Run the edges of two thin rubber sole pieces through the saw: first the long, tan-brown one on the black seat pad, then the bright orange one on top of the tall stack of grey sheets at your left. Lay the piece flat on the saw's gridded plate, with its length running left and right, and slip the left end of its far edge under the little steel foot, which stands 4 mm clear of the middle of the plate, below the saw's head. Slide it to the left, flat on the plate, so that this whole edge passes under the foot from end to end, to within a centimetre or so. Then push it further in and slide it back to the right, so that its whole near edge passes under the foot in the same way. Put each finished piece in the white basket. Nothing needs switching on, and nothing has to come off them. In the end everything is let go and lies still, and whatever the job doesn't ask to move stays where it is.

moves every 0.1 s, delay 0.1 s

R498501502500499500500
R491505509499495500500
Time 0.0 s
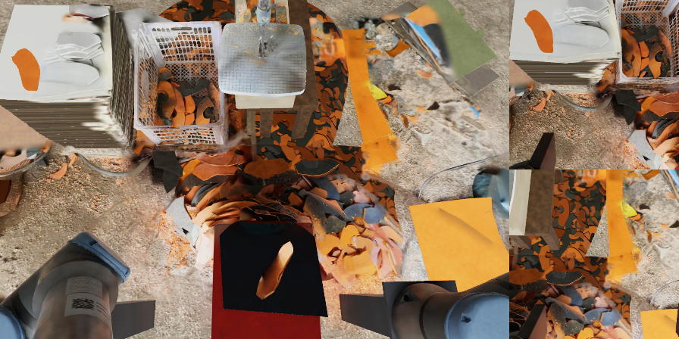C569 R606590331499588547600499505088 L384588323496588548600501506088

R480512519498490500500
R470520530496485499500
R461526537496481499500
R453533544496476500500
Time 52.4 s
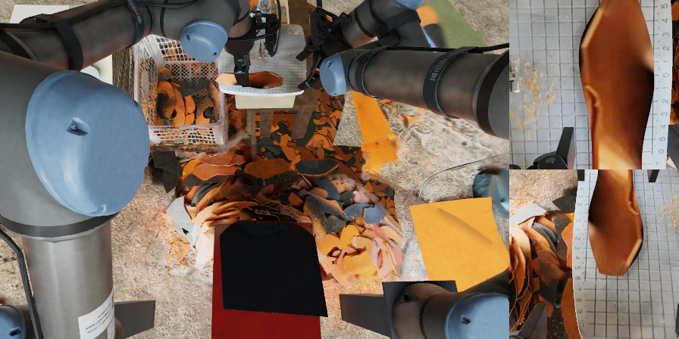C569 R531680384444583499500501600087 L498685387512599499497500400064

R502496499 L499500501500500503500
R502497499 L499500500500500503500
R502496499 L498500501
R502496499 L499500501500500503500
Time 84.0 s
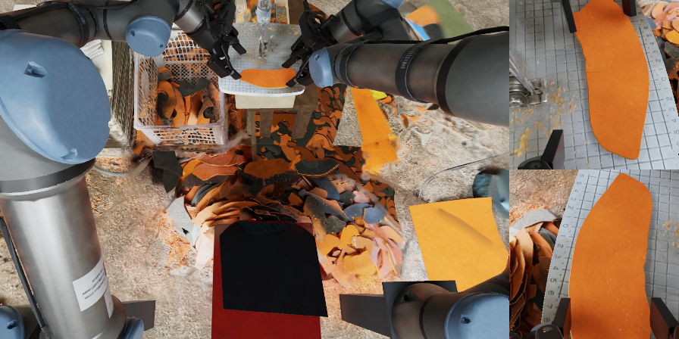C569 R525688389439579491485501599057 L496681392559580491485500401077

R515497504 L503504505500501500500
R515499505 L504504506
R515500505 L504505505499502499500
R514499506 L504505506
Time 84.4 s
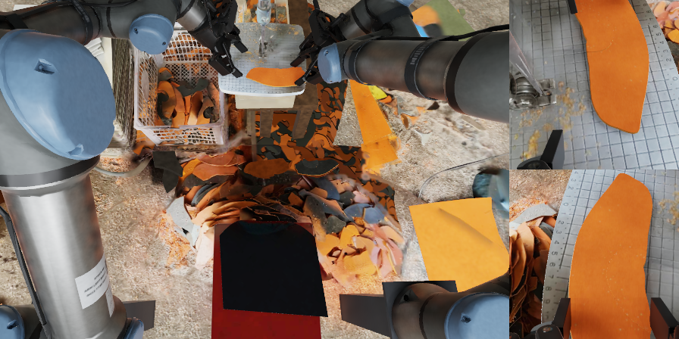C569 R531688390439579491485501599057 L497682394559580491484500401078

R515500506 L504505506
R514500507 L503505506500500500505
R514500507500501499490 L503506505500501500505
R513500509 L504506505500501499506
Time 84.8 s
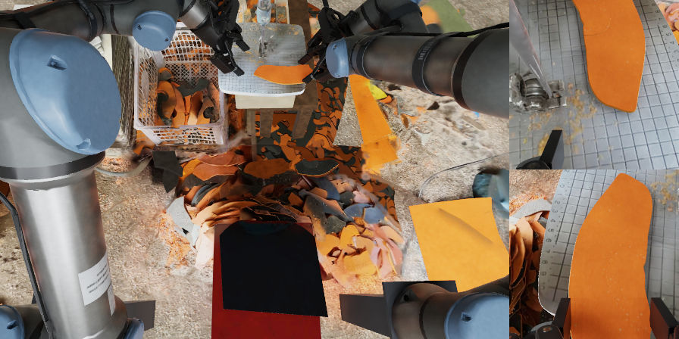C569 R536688392439579491486500599057 L498683396560580490484500401081

R514500510501501498490 L504506506
R512500512 L504505505
R511501512 L503505505
R508500514500500499490 L504505504
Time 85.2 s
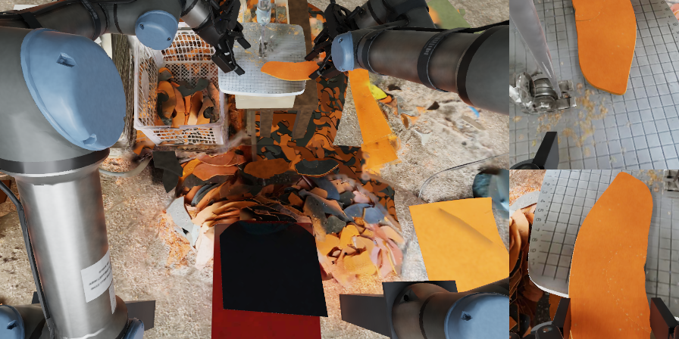C569 R540688395441580492486500599057 L498684398560579490483500401084

R507500514500500498490 L504506505500501500500
R504500515 L503506504
R504501516500500498490 L503506504
R501501516 L503505503499501500500
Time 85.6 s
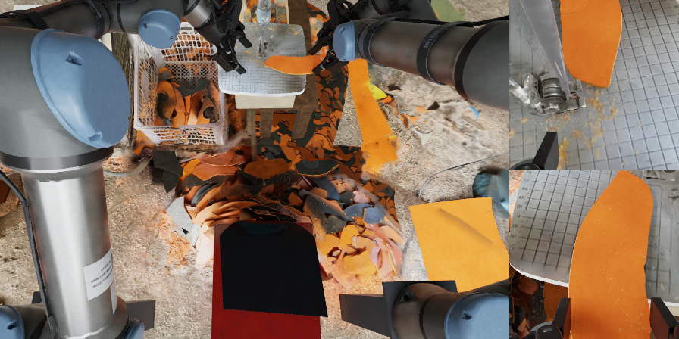C569 R543688401442581492486500599057 L499686400560579489482500402084

R500500516500500498490 L503505503
R497500516 L502504504
R497500516 L502503504
R493500505 L502502504
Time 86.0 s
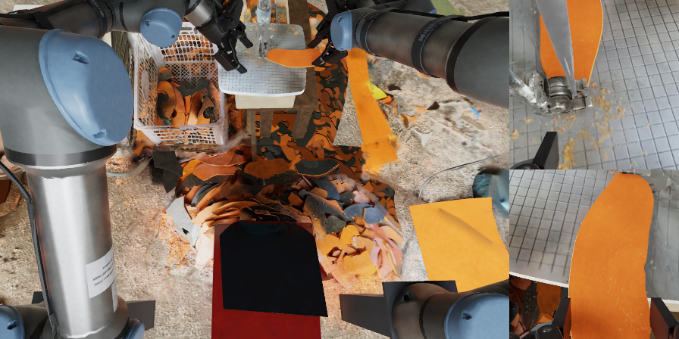C569 R543688407444583492486501599057 L500687402560579489482500402084

R492499494 L502503503
R493499491 L502502502
R493497491 L502502501
R492498490 L501502500
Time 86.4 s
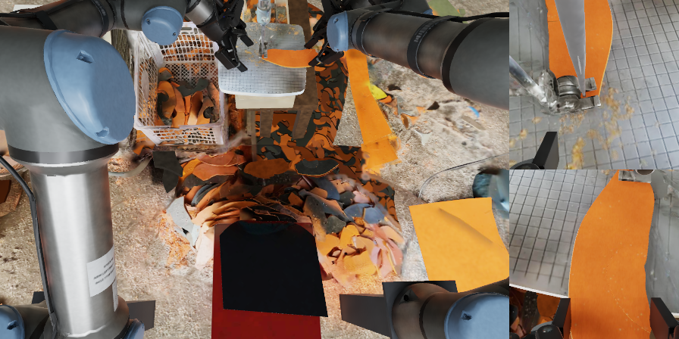C569 R541688406444583492486501599057 L500687403560579489482500402084

R488499489 L501502500
R486500492 L501502499
R490499496
R489499497
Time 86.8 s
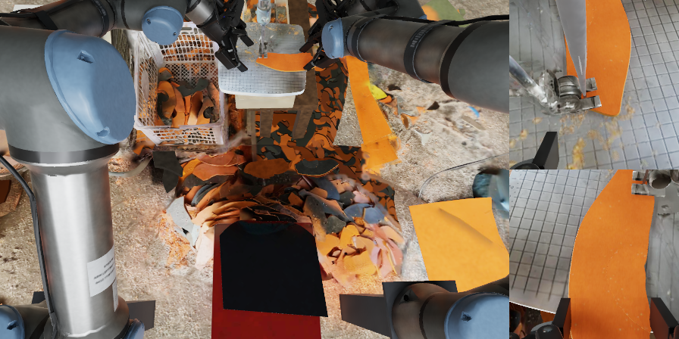C569 R537688403444583492486501599057 L500687403560579488482500402084

R488499498501500499490
R489499498
R489499500
R488499501
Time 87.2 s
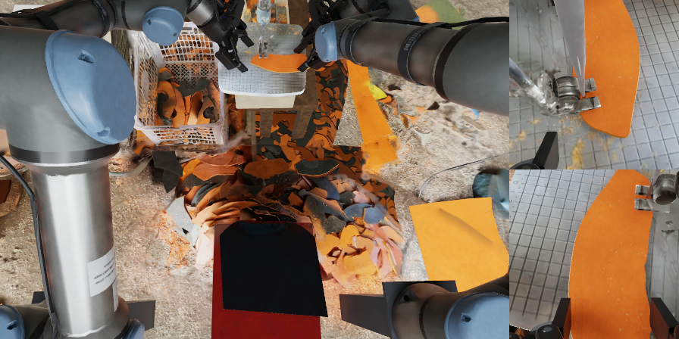C569 R533688402445583492486500599057 L501688403560579488481500402084

R489499501
R490501501
R489501501
R488501502
